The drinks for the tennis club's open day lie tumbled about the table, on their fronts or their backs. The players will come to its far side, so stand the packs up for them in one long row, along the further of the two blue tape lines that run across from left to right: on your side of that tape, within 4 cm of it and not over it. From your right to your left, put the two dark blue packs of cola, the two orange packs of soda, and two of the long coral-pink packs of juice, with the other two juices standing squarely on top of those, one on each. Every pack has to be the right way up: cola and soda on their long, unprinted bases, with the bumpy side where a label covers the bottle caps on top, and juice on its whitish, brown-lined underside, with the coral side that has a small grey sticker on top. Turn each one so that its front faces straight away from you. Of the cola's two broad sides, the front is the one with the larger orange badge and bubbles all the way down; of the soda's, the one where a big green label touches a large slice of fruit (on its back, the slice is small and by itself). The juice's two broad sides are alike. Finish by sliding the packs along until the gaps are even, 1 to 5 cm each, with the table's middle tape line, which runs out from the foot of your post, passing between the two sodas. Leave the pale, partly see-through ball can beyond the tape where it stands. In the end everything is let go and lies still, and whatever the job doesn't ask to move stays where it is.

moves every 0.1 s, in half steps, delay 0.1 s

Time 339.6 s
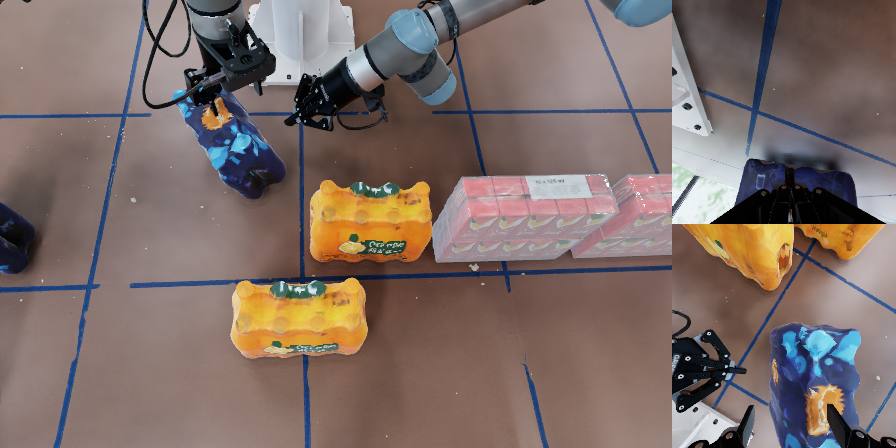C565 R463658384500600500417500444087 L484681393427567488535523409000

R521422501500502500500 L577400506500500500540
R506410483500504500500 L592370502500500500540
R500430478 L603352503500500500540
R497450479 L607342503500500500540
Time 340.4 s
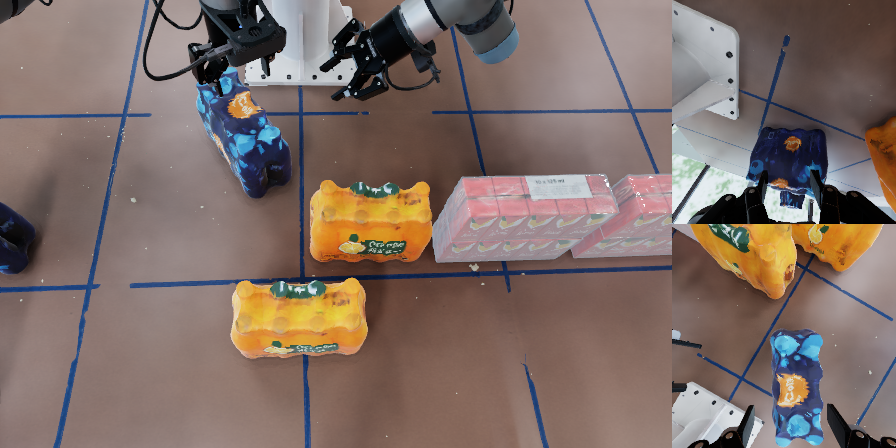C565 R468646385499600500416499446087 L504653395426567488535523409065

R501496498 L520474501500500500516
L512486499500500500507
L507494499
L505496498
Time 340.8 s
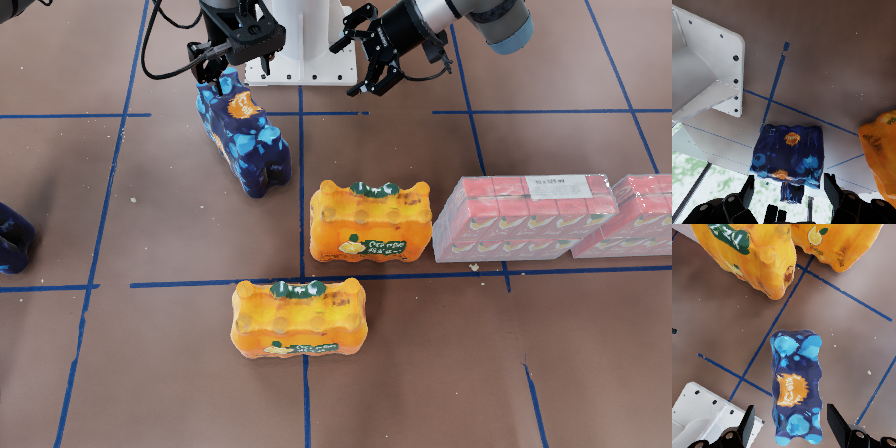C565 R468645384499600500416500446087 L507649395426566488535523409088

L503500499
hold
hold
hold
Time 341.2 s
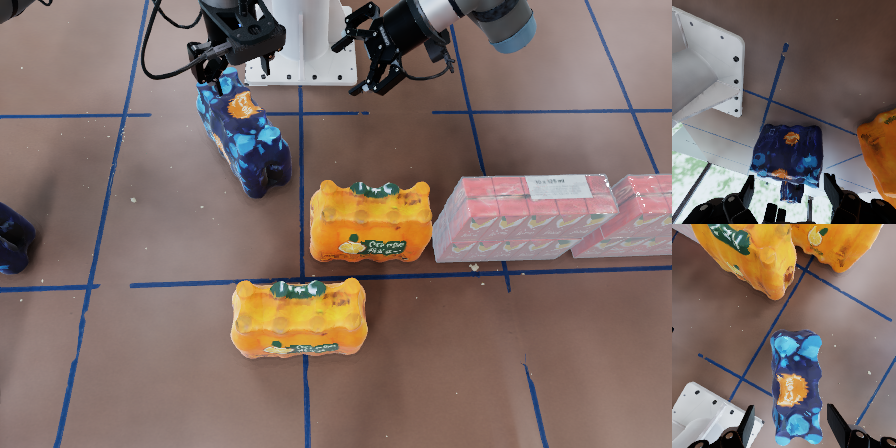C565 R468645384499600500416500446087 L508648395426567488535523409088

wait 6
R490510497
R482518496
R474542494
R469564492
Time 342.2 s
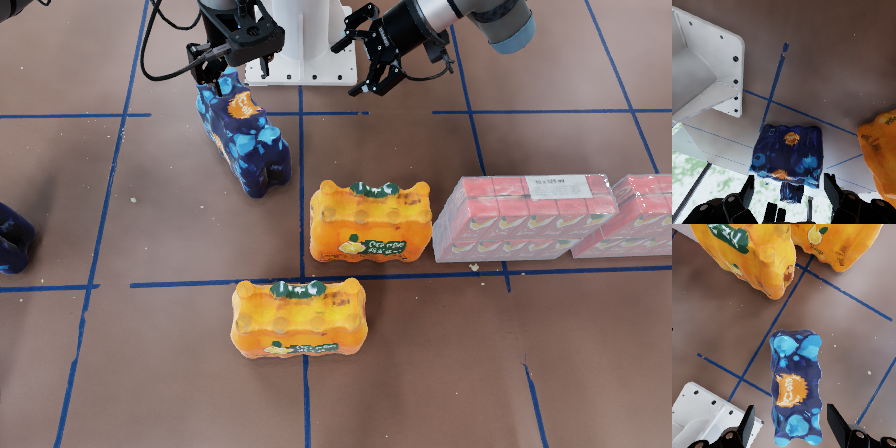C565 R467646384499600500416500446087 L508649395426567488535523409088

R474584494
R480600495
R488594497
R494584499
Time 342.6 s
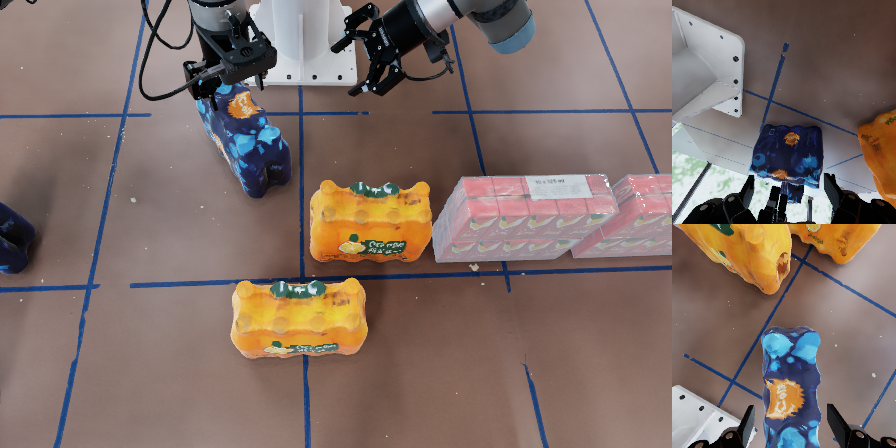C565 R464655383499600500416500446087 L508649395426567488535523409088

R496558498
R498536499
R500518500501500498479
R500508500501500498479
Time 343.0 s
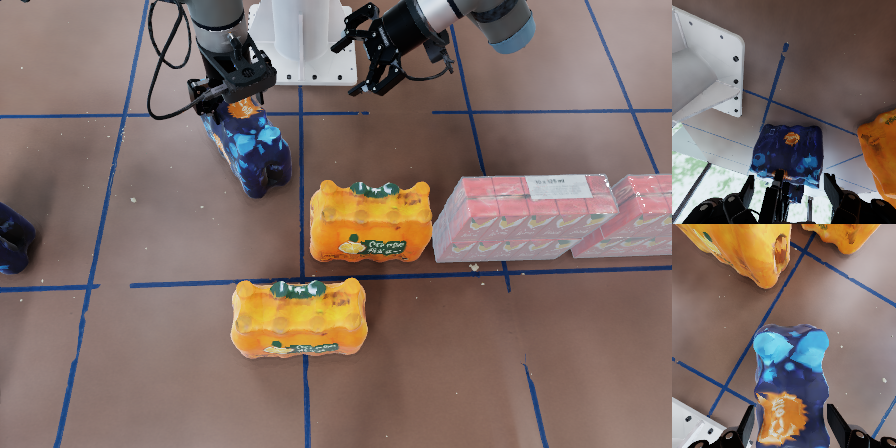C565 R464663383499600500416499446087 L508649395426567488535523409088

R499504502501500498478
R499502502
R485496495500498500480
R477496487500496500482
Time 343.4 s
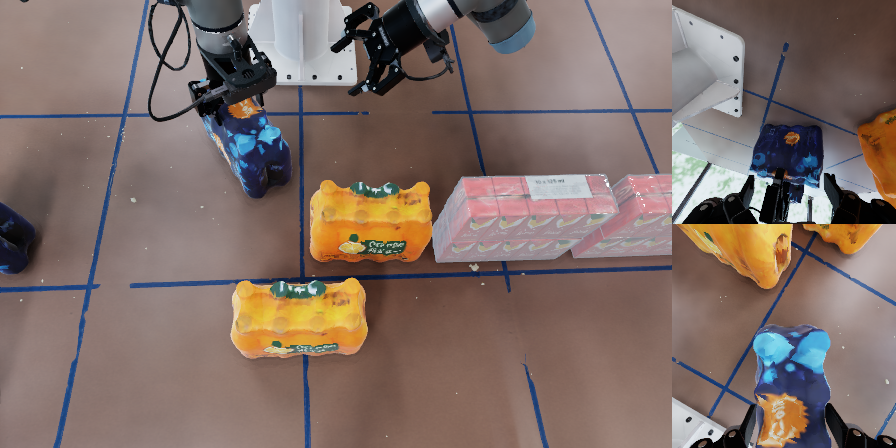C565 R464664383500600500416500446083 L508648395426566488535523409088

R468496478499492502483
R458496471499490502483
R456498463499488502490
R452498461499486502490
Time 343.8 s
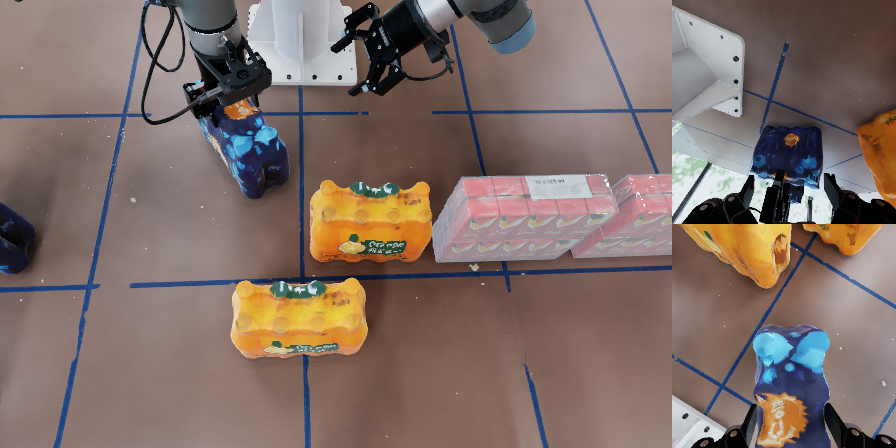C565 R461663382501600500418501443082 L508649395426567488535523409088

R451498459499484502490
R448500455499482502490
R451500459499480502490
R449500458499480502490
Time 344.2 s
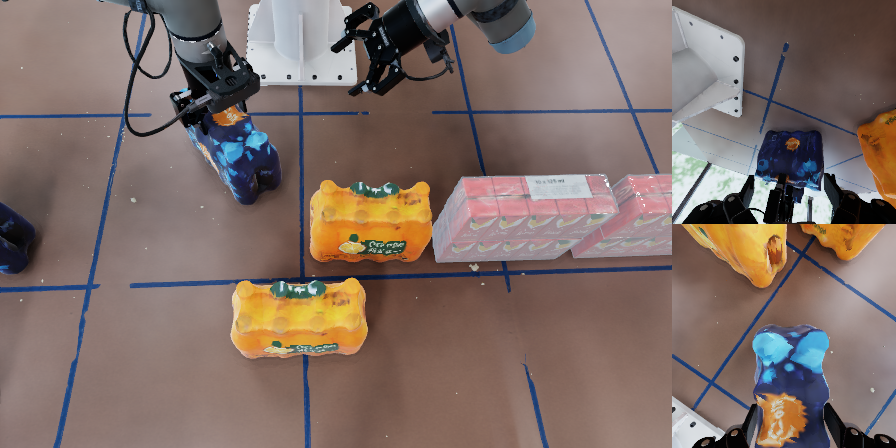C565 R456663378501600500422501438081 L508649395426567488535523409088

R449500458499478502490
R449500458499478502490
R449500458499478502490
R449500458499476502490
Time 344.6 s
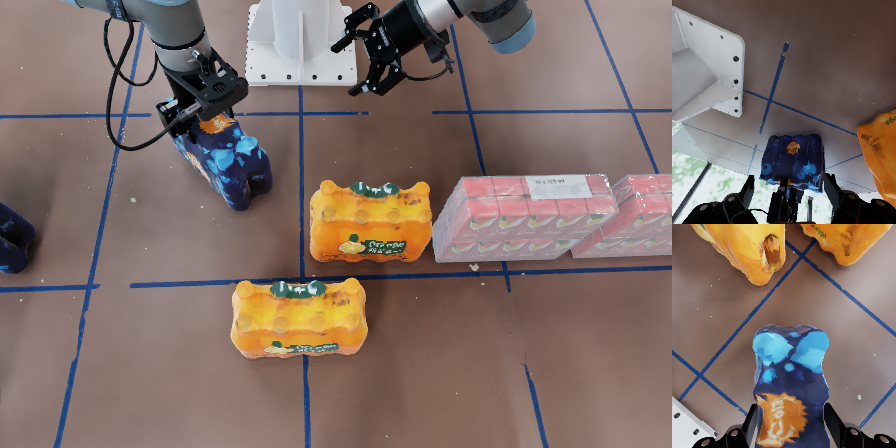C565 R451663373501600500428501431081 L508649395426567488535523409088

R449500458499476502490
R449500458499474502490
R449500458499474502490
R449500458499474502490
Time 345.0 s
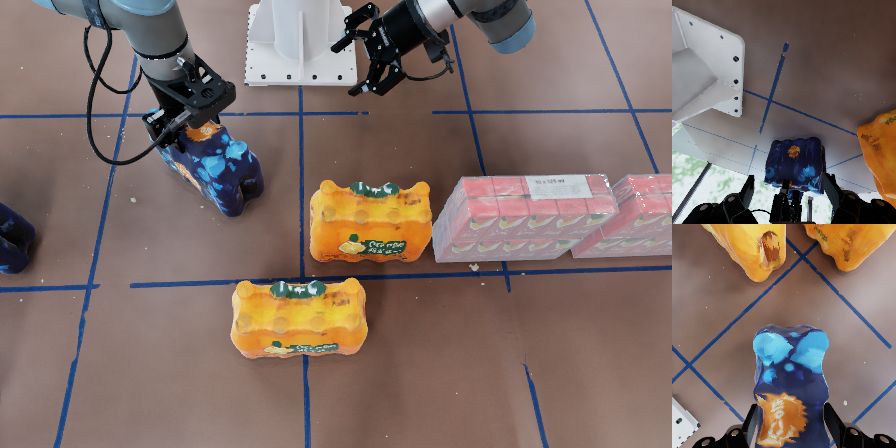C565 R446663369501600500435501424081 L508649395426567488535523409088

R451500459499474502490
R451500459499474502490
R450500461499472502490
R448500460499472502490
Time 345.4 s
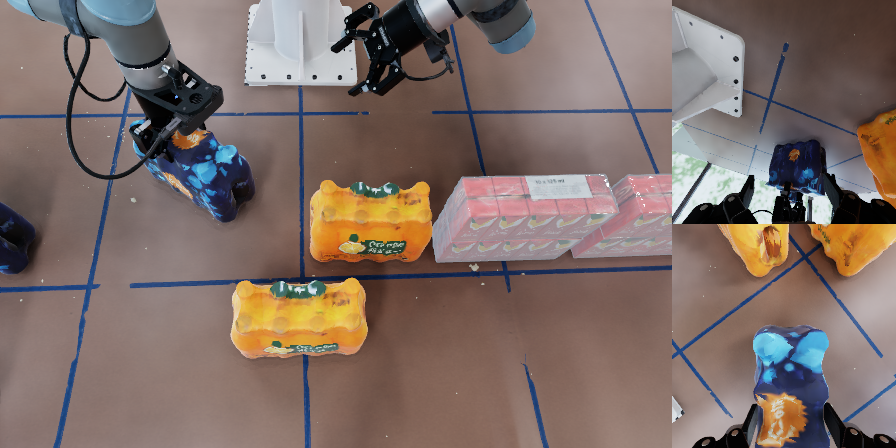C565 R441663364501600500444501417081 L508649395426567488535523409088

R448502460499472502490
R449502458499472502490
R449502458499472502490
R449502458501472503490
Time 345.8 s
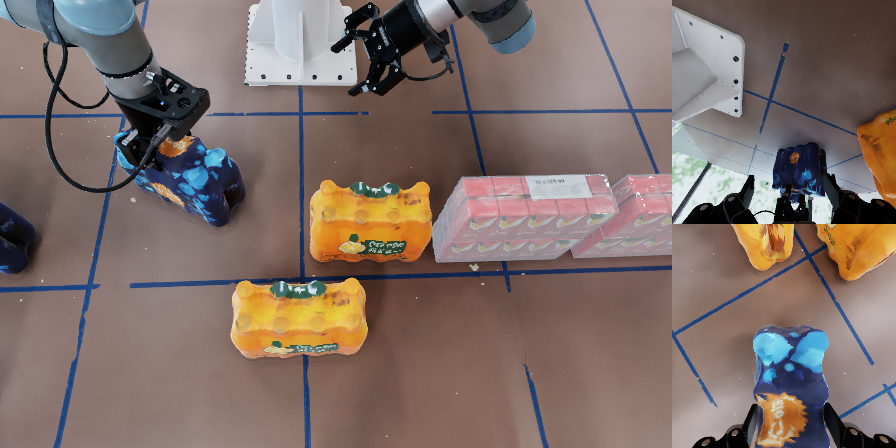C565 R436663360501600500455500411081 L508649395426567488535523409088

R500500500500500500490
R500500500500500500490
R506500505
R506500505
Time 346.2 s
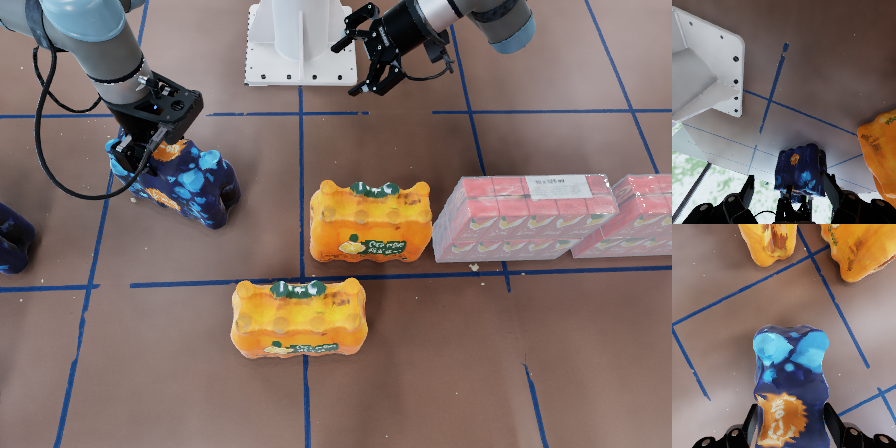C565 R434663358501600500459501409081 L508649395426567488535523409088

R505500504
R503498504
R503498504
R503498504
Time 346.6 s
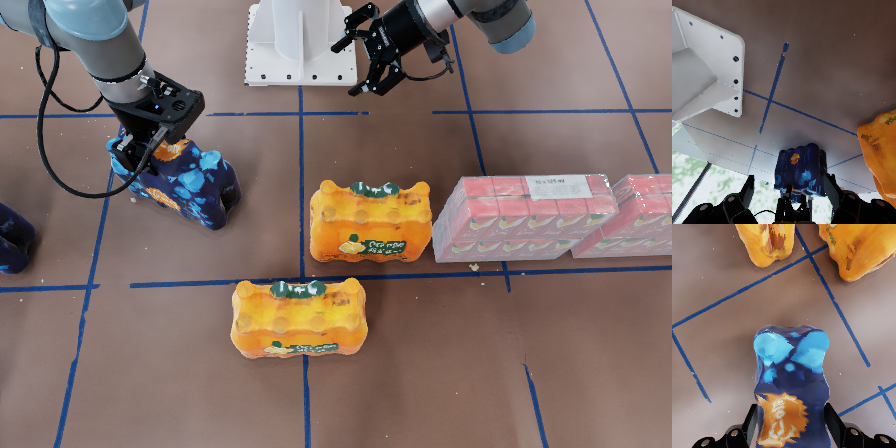C565 R435663359501600500457500410081 L508649395426567488535523409088

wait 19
R495498496
R487496489500496500490
R481496484500494500490
R474496476500492500490
R467496471500490500490
R464496469499488502490
R462498468499488502490
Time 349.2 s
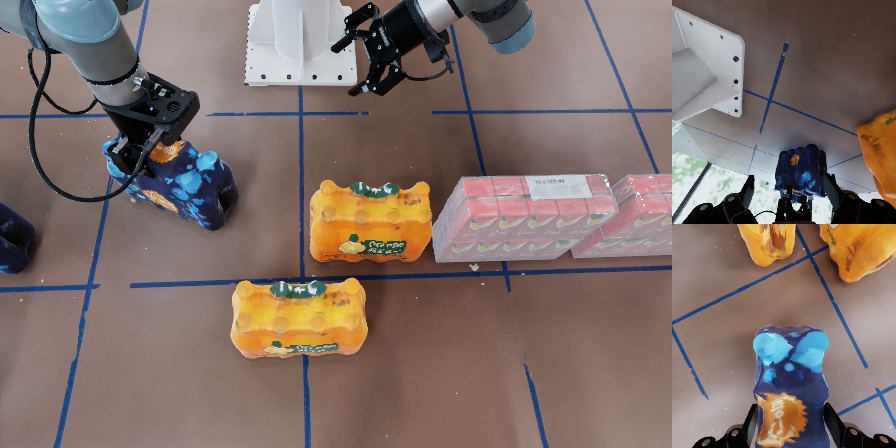C565 R433663357502600500460501408081 L508649395426567488535523409088

R462498468499486502490
R465498467499486502490
R465498467500486500490
R465498467500484500490
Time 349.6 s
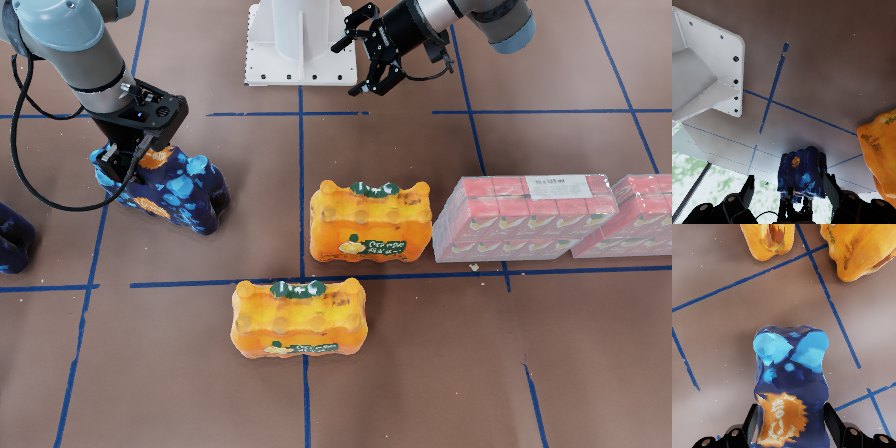C565 R429663354501600500466501406081 L508649395426567488535523409088

R462498468500484500490
R462498468499484502490
R462498468499484502490
R462498468499482502490
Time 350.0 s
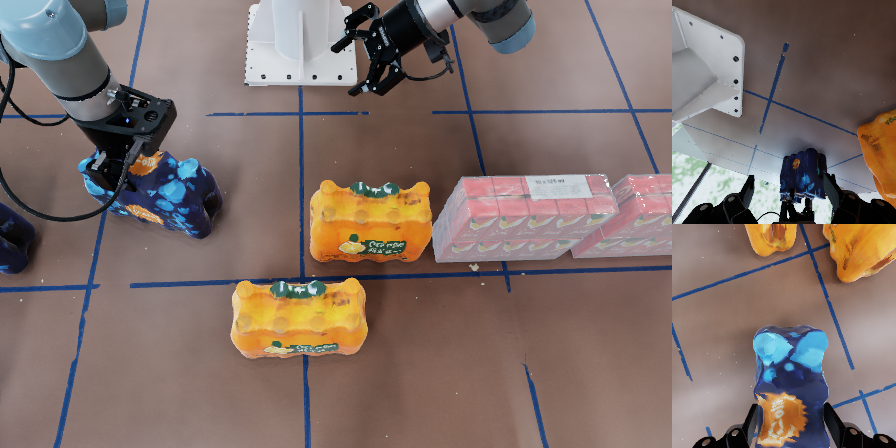C565 R426663351502600500471501404080 L508649395426567488535523409088

R462498468499482502490
R462498468500482500490
R464498469500482500490
R464498469500482500490
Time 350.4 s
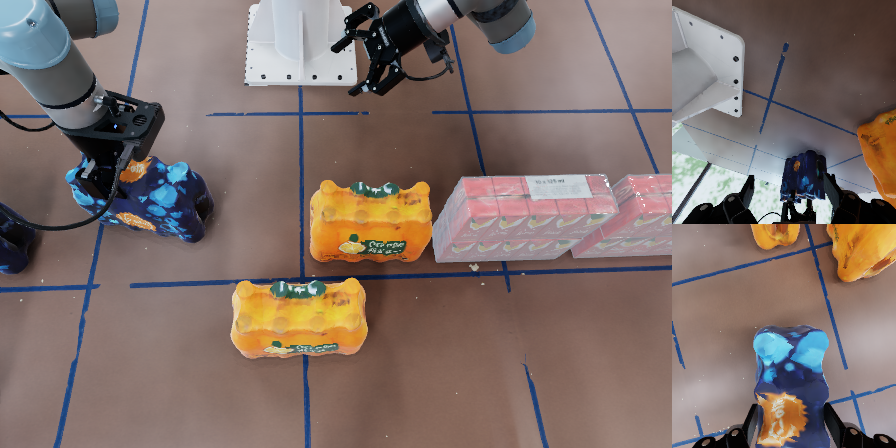C565 R421663347501600500480501402081 L508649395426567488535523409088

R464498469499482502490
R462498468499482502490
R462498468499482502490
R462498468499484502490
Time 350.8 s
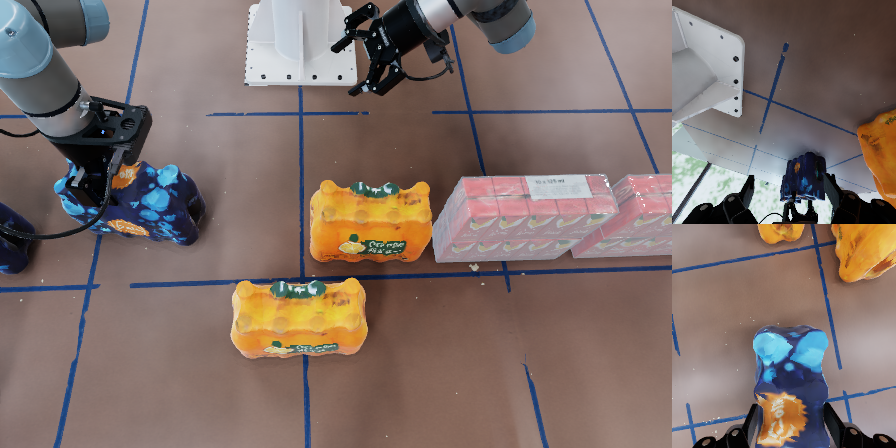C565 R417663344501600500487501401080 L508649395426567488535523409088

R462498468499484502490
R464498469500484500490
R464496469500484500490
R464496469500486500490
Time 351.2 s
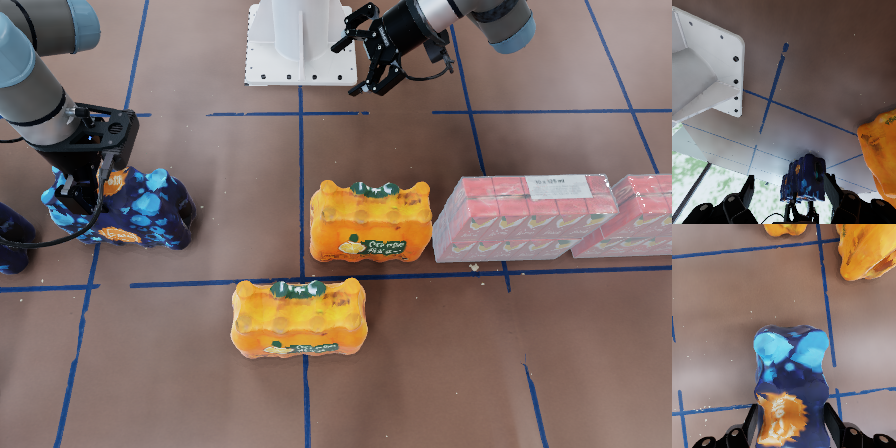C565 R413663340501600500494501400080 L508649395426567488535523409088

R464496469500486500490
R465498467499486502490
R465498467499488502490
R465498467499488502490
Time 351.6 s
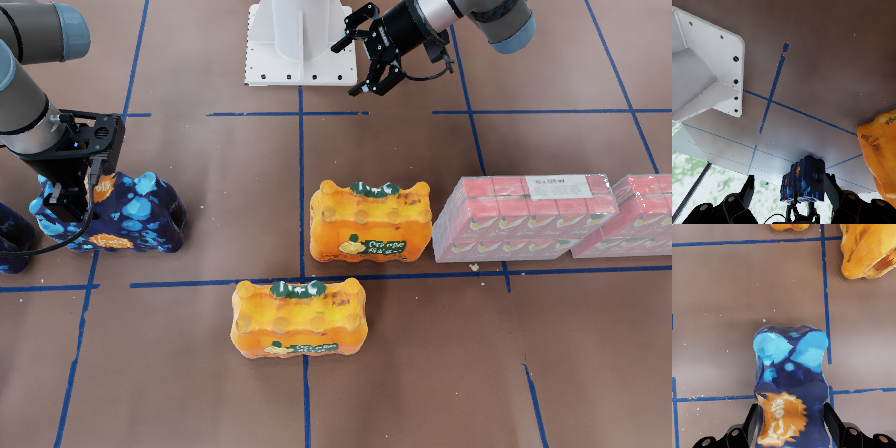C565 R410663337501600501501501400080 L508649395426567488535523409088

R462496468499490502490
R462496468500492500490
R464496469
R464496469
